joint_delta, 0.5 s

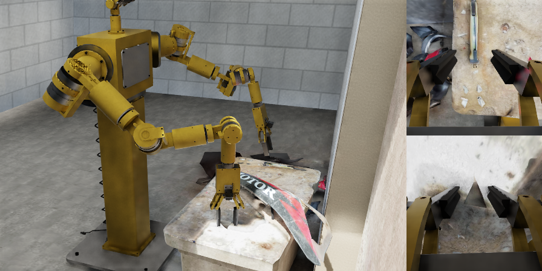R joints -39 71 62 -55 33 98 91, 522 -276 15, 0 1 -100, -91 -41 0, 49. L joints 26 62 -19 -86 -53 89 -67, 542 313 74, 26 0 -96, -1 -100 0, 59. Camera 941 -1677 886, -32 88 -34, 94 34 0

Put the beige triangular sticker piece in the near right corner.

R498500501500499499502495 L500500500500500500500501
